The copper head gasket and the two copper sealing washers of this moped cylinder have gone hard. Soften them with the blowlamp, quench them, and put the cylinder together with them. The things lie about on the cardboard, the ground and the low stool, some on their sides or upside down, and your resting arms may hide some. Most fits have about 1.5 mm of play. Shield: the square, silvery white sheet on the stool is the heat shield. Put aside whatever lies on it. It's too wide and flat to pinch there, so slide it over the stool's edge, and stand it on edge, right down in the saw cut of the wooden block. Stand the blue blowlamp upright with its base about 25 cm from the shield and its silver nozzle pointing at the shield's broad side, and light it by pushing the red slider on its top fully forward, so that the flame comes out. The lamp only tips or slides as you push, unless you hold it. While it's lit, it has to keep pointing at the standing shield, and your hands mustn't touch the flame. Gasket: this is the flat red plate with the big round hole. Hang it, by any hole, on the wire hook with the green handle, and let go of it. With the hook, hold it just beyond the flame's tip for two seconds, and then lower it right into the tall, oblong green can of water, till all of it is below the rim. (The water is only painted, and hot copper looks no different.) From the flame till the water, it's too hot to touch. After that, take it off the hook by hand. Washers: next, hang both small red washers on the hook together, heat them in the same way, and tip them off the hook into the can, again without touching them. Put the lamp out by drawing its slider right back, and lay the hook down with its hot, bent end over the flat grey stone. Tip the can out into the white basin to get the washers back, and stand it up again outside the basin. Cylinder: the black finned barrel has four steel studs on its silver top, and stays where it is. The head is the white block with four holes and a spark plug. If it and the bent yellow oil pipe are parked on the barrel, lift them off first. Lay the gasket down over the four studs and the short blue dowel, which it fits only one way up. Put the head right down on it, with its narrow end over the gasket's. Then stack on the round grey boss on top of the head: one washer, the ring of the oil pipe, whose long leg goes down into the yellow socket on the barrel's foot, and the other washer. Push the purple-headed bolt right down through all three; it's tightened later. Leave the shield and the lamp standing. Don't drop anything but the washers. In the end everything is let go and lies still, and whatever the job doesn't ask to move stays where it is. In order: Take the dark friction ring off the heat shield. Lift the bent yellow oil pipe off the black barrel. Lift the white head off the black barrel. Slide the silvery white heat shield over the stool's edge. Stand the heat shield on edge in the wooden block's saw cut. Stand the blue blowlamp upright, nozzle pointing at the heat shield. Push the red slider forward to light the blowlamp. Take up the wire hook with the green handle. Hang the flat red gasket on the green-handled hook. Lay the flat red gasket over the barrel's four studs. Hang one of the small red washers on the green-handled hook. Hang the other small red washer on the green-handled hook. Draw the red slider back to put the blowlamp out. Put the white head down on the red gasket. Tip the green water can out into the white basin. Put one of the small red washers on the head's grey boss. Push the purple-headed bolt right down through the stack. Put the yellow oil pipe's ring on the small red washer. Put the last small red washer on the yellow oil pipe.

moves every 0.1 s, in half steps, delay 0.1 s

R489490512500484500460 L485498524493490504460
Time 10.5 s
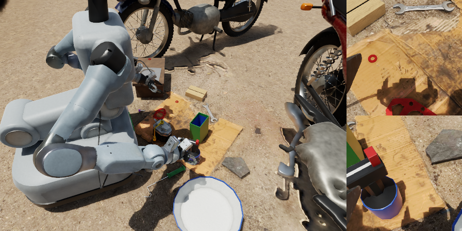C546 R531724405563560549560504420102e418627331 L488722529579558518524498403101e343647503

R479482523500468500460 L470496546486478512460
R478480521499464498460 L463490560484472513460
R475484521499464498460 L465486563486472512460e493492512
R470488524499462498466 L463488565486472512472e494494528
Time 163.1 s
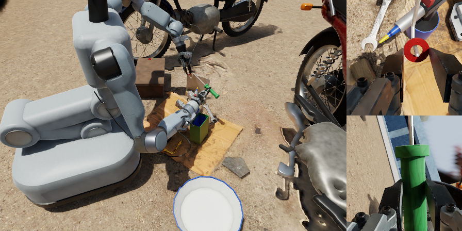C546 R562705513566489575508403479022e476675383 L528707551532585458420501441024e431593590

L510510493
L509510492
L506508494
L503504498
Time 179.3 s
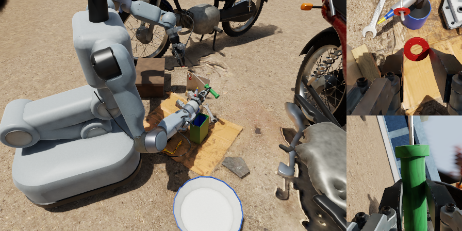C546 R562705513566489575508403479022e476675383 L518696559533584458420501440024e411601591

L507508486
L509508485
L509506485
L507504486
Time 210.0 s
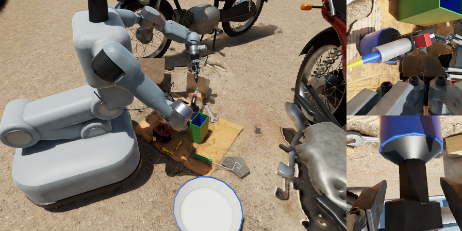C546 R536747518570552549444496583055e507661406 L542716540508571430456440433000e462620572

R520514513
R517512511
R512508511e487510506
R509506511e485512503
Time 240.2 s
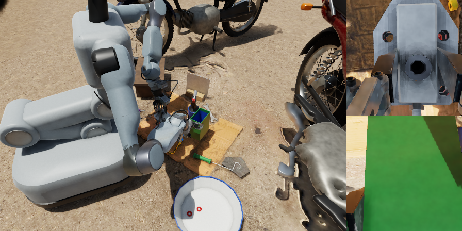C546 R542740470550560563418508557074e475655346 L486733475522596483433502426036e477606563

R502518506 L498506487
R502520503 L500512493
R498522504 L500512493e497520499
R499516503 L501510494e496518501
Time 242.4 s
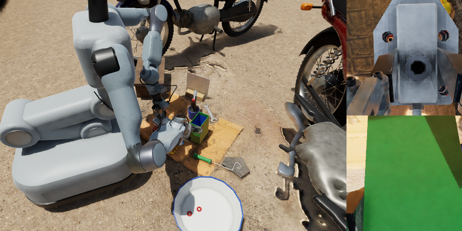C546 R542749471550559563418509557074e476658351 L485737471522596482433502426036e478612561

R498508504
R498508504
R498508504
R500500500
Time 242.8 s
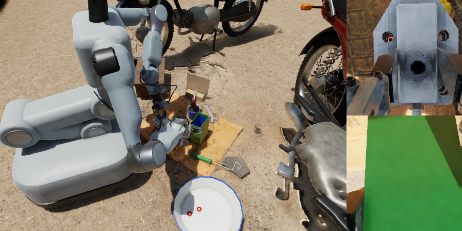C546 R543750471550559563418509557074e476658351 L485737471522596482433502426036e478612561

R500500500
hold
hold
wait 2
R500500500500500500525
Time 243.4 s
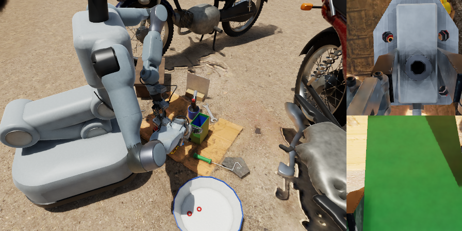C546 R543750471550559563418509557074e476658351 L485737471522596482433502426036e478612561

R500500500500500500525
R498500501500500500522
R498500501500500500509
hold
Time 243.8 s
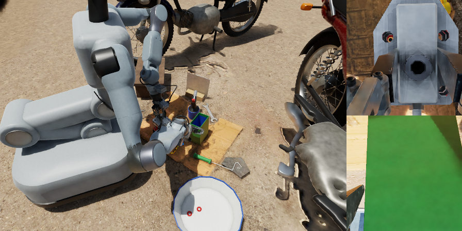C546 R543750471550559563418509557098e476659351 L485737471522596482433502426036e478612561

hold
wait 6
L499504503499502498490
L501508504
L497512507
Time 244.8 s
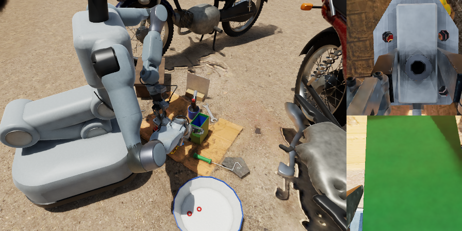C546 R543750471550559563418509557098e476659351 L486738471523596482432502427036e478612561

L498512504
L497512502
L497512502
L498512501
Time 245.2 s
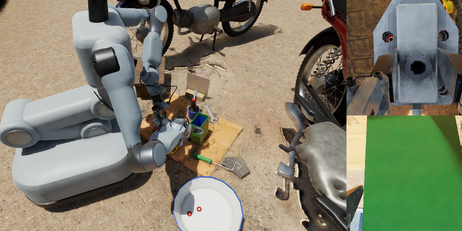C546 R543750471550559563418509557098e476659351 L485740472523596482432502427036e478614561

L498510501
L498512501
L498516501
L498510501
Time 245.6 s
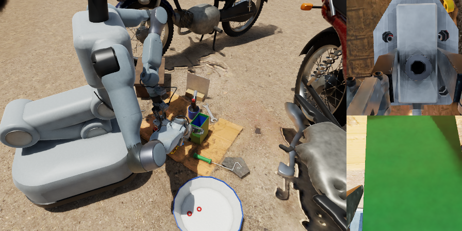C546 R543750471550559563418509557098e476659351 L485743472523596482432502427036e478615560

L499510503
L498512501
L498512501
L498514501
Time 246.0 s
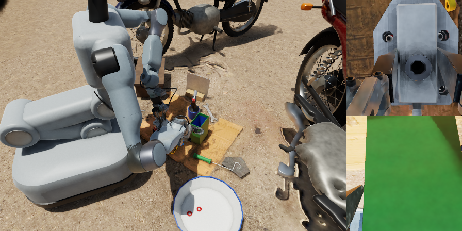C546 R543750471550559563418509557098e476659351 L485744472523596482432502427036e478616560

L499516503
L499512503
L499512503
L498514501
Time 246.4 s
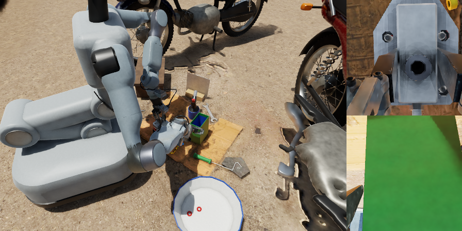C546 R543750471550559563418509557098e476659351 L485747472523596482432502427036e477618559

L499514503e492516503
L499512503e491514504
L501510502
L499508503
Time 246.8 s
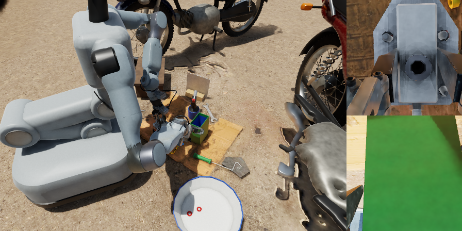C546 R543750471550559563418509557098e476659351 L485749472523596482432502427036e477620559

L499508503
L499510503
L499510503
L499510503
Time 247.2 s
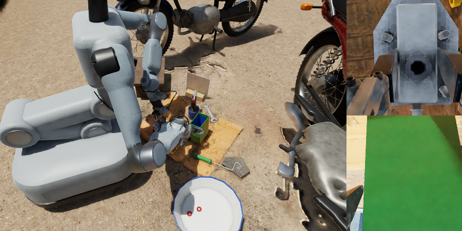C546 R543750471550559563418509557098e476659351 L485751472523596482432502427036e476621559

L499510503
L500500500
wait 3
L500502500500500500519
L500502500500500500519
L500500500500500500516
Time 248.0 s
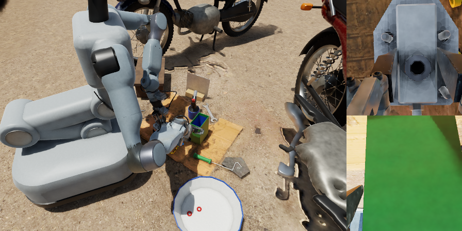C546 R543750471550559563418509557098e476659351 L485751472523596481432502427048e476621559

L498502501500500500505
hold
L498502504
L498502504
L497502502
L497502502
L498502504
L498502504
L497502502
L497502502
L498502504
L498502504
L497502502
L497502502
L498502504
L498502504
L497502502
L497502502
L498502504
L498502504
L497502502
L497502502
L498502504
L498502504
L497502502
L497502502
L498502504
L498502504
L497502502
R488484482 L497502502
R474468464 L498502504
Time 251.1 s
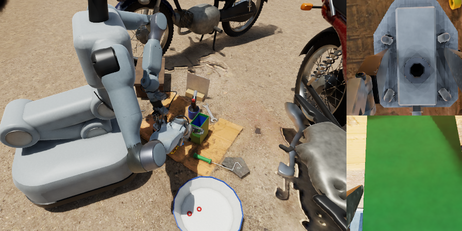C546 R542749470550559564418509557098e476657349 L485751472523595481432502427053e477621559

R465460451 L498502504
R465458454 L497502502
R474468450498504504460 L489474509
R483480444495506508460 L484444515
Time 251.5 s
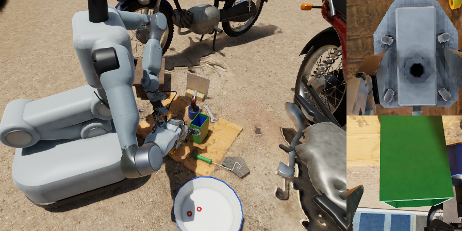C546 R536742460550560562419508558090e474649341 L485749472523595481432502427053e476620560

R488488460496504505460 L485448514
R496498462496504505467 L484448515499494498482e472480537
R497504459495506508479 L479440523498488497482e457482547
R503506450494508509490 L474432519498488497488
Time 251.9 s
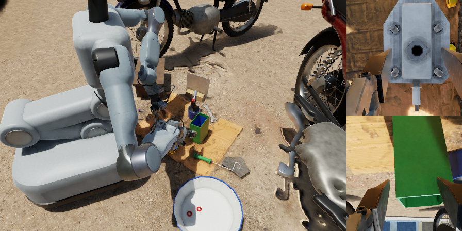C546 R534741451549565558421506561041e473643336 L482738476526595482435503424038e472615566

R501502468496506505500 L482452509499492498500
R502502463494506506500 L476460518496490498500
R499506448493508512500 L470454534496482493500
R504504452493506507500 L468460531497484495500e444494542
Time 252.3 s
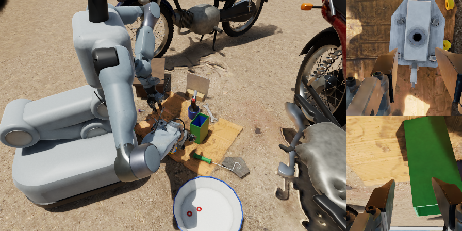C546 R534742443548570553424503565039e473638333 L479727481532593483443505418036e463611574

R502506448493506507500 L456480531498488497500e437502539
R501508435492510513500 L451492546498486497500
R505510423490512514500 L437504553497484499500
R505506427490512514500 L442510554498484497500
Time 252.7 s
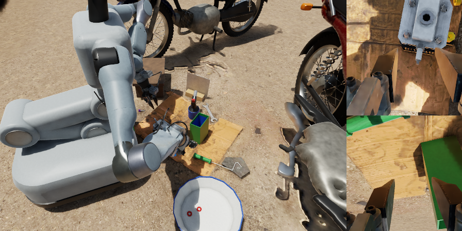C546 R535744430546576546428501570039e474631329 L472724488538591484451505413036e450610582

R501508428490510514500 L440516554499486498500
R503506428490510511500 L438518555497486499500e407496532
R504508426490512514500 L440520554497486499500e402494529
R503510424490512514500 L439524557499484498500
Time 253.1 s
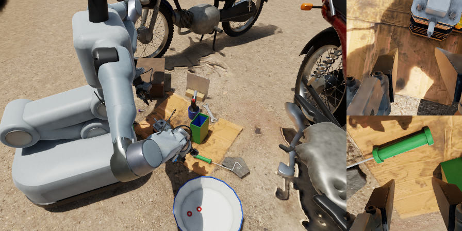C546 R534746416540584537434499575039e475623326 L462726499543589486460505408036e433609588

R507508424489510512500 L442526557499484498500
R503510421489510512500 L439528557500486500500
R506510422489512512500 L443528556499486498500
R505510420490512514500 L443530556499486498500e421488504
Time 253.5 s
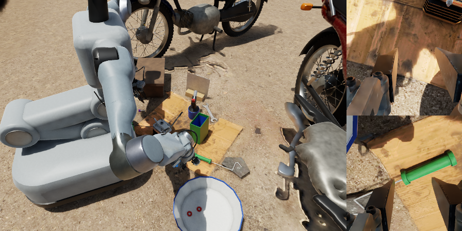C546 R535748401534590527441498580039e476617325 L453730509547587489470505405036e418607590

R507508424490512514500 L443534559499486498500e426490500
R508508421489512512500 L443534556499484498500
R507508424489512512500 L445536555499486498500
R510508420489512512500 L446538552499488498500
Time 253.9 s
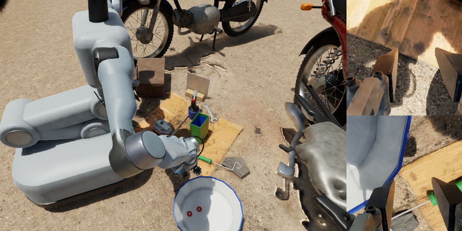C546 R534750386526595518448498585039e477612324 L444736519551585492480503402036e408606591

R512506423490512511500 L448544553501486497500
R511506421489512512500 L449548550501486497500
R511506421489512512500 L454556542499488498500e503540493
R513506422490512511500 L459560539499486498500e503550491
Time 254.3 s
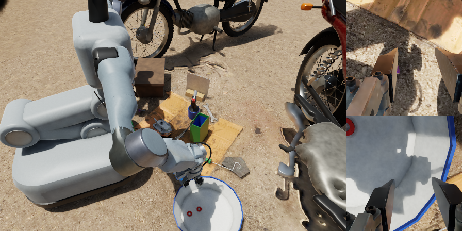C546 R534752372518598510455499589039e478610324 L437745528555584497490503401036e407611590

R511506426490512511500 L468560531499486496500
R511504436492510510500 L474554522501490497500
R512502452494508506500 L476546518500492500500e490538488
R509502473497506502500 L484526513e474514493
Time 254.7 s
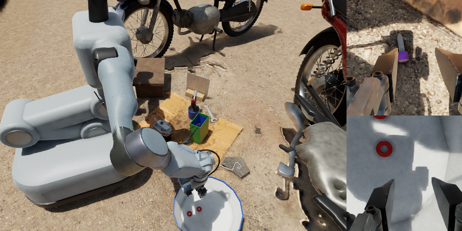C546 R535753359511599503461501592039e478610324 L433755532558582500498502400036e409621588

R506502480498504504500 L487520513500496500500
R504502476496504505500 L488522510500496500500
R507500474497504502500 L489524509500496500500
R507500481498504501500 L491520508500496500500e474512493
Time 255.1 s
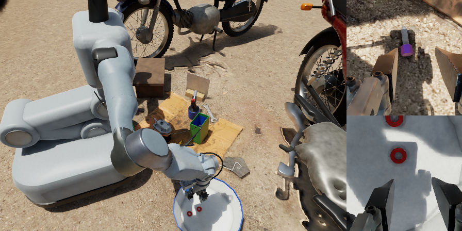C546 R535754355508600501463502593039e478611324 L432759534558581501501501400036e407624586

R505500482497504502500 L491516508e465508494
R505500482 L488514510502496499500
R505500485499502503500 L489514509
R505502482499502503500 L490516507500496500500
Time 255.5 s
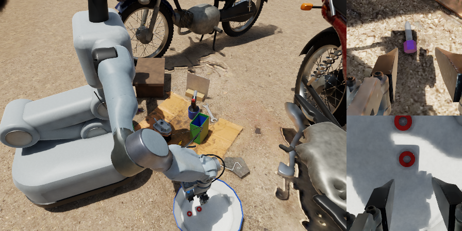C546 R535754352506600500464502593039e479611324 L431762535559581503503501400036e403626585

R506500487e511494502 L492510505e476502496
R503500493e511492502 L494504502e475498498
R501498494 L493502507
R503500498 L495502503
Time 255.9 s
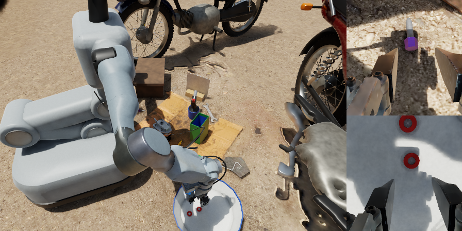C546 R535754351505600500465502594039e480611324 L431763535559580503505501400036e401627584

R502498496 L492502503
R502500496 L494502502
R502500496 L495500503
R502500496 L497500502
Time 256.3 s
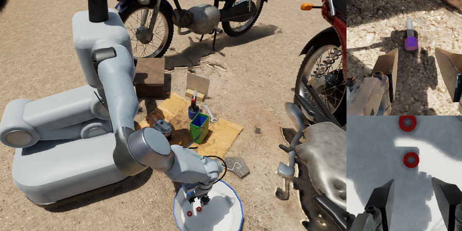C546 R536754351506600500465502594039e480611325 L430763535559581504505501400036e401627584

L497500502
L497500502
L497500502
L497500502
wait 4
R498516501498502501500 L500514500499498498500
R498532504 L500530500501494497500
R496540505 L501540497501492497500
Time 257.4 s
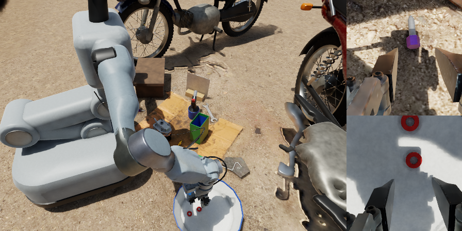C546 R536757351505600499466503594039e480614325 L430766536560580505507501400036e401629583

R498542501 L502540499499490496500e477540477
R500538500 L511538502501494497500e470530479
R500532500 L515534505
R501526497e514514510 L522528505
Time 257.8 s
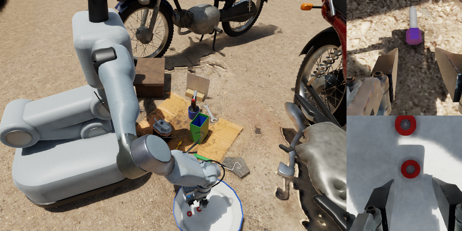C546 R535765351505600499466503594039e480620327 L432773536560579507511501401036e399636580

R502522499e518508510 L518524502
R502516499 L514518503e477510491
R503514501 L513514501e470506491
R500512500 L506512506
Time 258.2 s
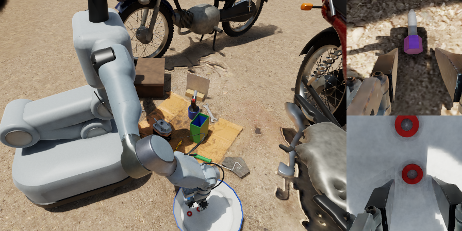C546 R535768351505600499466503594039e482622329 L435777535560579507511501401036e398638578

R500512500 L508512505
R500512500 L510512501
R500512500e513502506 L510512501e482508490
R500506500e515496505 L508508502e476504492
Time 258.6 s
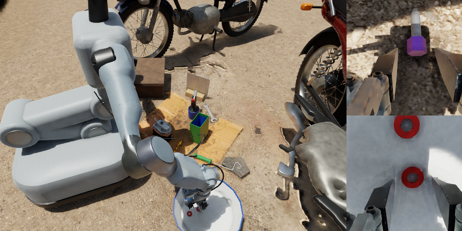C546 R535771351505600499466503594039e483624329 L437779536560579507511501401036e396639577

L499504503
R504498495 L497502502
R502498496
hold
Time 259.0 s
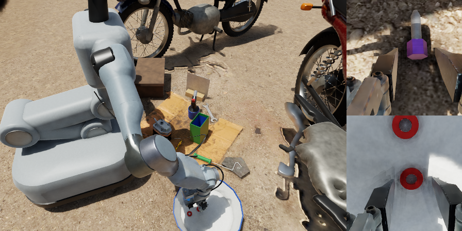C546 R535771351505600499466503594039e484623330 L437780536560579508511501401036e394640577

hold
hold
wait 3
R500506500498500501500
R503512501497498499500
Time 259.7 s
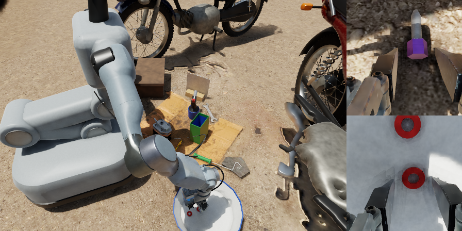C546 R536771351505600498466503594039e484624330 L437780536561579508511501401036e394640577

R501512502
R500508500
R502506499 Le480498494
R500508500e513500506 Le475498495
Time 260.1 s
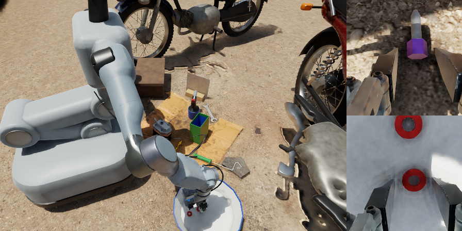C546 R536773351505600497465504594039e485625331 L438780535561579507511501401036e393640576

R501508502e516498506 L499498506
R502506499 L499498503
R500500500 L500500500
L500500500
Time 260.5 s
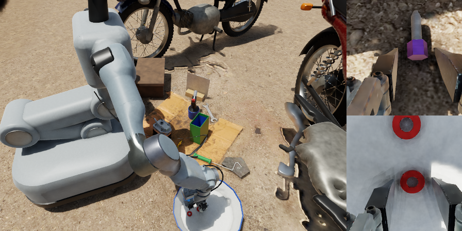C546 R536773351505600498465504594038e486624331 L437780536561579508511501401036e391639576

hold
hold
R500504500
R500506500
R500504500501500502462 L500500500500500500463
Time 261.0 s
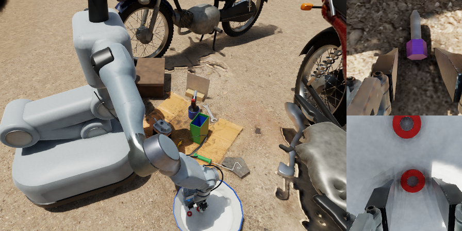C546 R536773351505600498465504594038e486624331 L437780536561579507511501401036e391639576

R500504500500500500462 L501500502500500500463
R500500500 L500500500
R500500500500500500504 L500500500500500500506
L500500500500500500506
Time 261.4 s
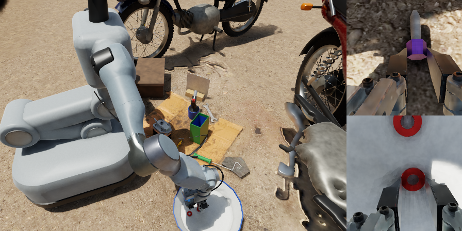C546 R536773351506600498465504594024e486624331 L437780536561579507511501401019e391639576

hold
hold
R500500500500500500474 L500500500500500500476
R500500500500500500474 L500500500500500500476
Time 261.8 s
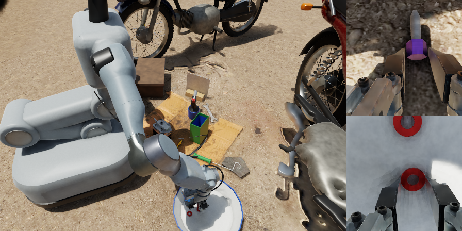C546 R536773351506600498465504594024e486624331 L437780536561579507511501401018e391639576

R500500500500500500477 L500500500500500500482
R500500500500500500477 L500500500500500500482
R500500500500500500477 L500500500500500500482
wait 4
R498470501
R499440503
R504444502
